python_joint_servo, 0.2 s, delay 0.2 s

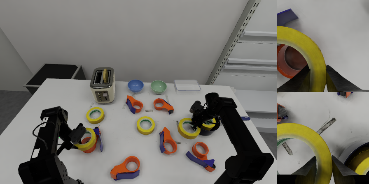R joints -1 103 99 -76 -16 -49, 366 -277 121, 21 27 -94, 76 -65 -2, 22. L joints 23 85 73 -89 12 138, 204 353 100, -11 -27 -96, -94 35 1, 21. Camera -65 38 802, 70 2 -72, 4 -100 2
right.servo_j([-0.022, 1.805, 1.726, -1.319, -0.280, -0.853])
right.gripper.move(0.022)
left.servo_j([0.404, 1.487, 1.281, -1.558, 0.213, 2.410])
left.gripper.move(0.021)

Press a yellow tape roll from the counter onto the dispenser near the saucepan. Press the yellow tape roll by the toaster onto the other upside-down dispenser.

right.servo_j([-0.156, 1.676, 1.588, -1.312, -0.314, -0.943])
right.gripper.move(0.000)
left.servo_j([0.402, 1.473, 1.274, -1.567, 0.210, 2.412])
left.gripper.move(0.000)
